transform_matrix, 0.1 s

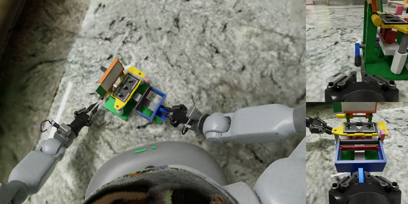R 344 -91 141, 48 52 -71, 73 -68 0, 12. L 451 187 41, 63 -61 -48, -69 -72 0, 11. Camera 115 -5 1261, 24 -5 -97, -20 -98 0
right matrix: 0.485 0.732 0.478 0.344 0.518 -0.681 0.518 -0.091 0.705 -0.004 -0.710 0.141; gripper: 0.012
left matrix: 0.348 -0.690 0.635 0.451 -0.328 -0.724 -0.607 0.187 0.878 0.003 -0.478 0.041; gripper: 0.011

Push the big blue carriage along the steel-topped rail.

right matrix: 0.485 0.732 0.478 0.347 0.517 -0.681 0.519 -0.087 0.706 -0.004 -0.709 0.141; gripper: 0.000
left matrix: 0.349 -0.690 0.634 0.451 -0.328 -0.724 -0.607 0.187 0.878 0.004 -0.479 0.041; gripper: 0.010
